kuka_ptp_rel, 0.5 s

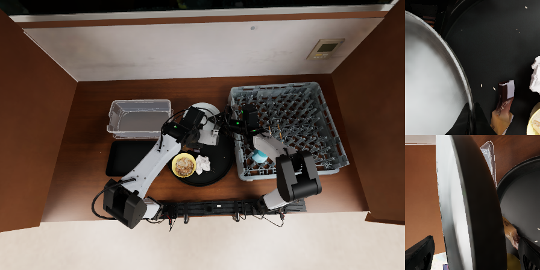R joints 12 99 51 13 -53 62, 378 -28 147, 31 89 -34, -13 -31 -94, 73. L joints -32 91 76 -51 7 66, 305 29 166, 26 -32 -91, -94 14 -31, 4. Camera 35 25 895, 36 0 -93, -4 -100 -1

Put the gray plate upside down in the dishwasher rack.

R: PTP_REL {A1 0.08, A2 0.21, A3 -1.35, A4 1.10, A5 0.53, A6 1.25}
R: GRIP(72.3)
L: GRIP(0.0)
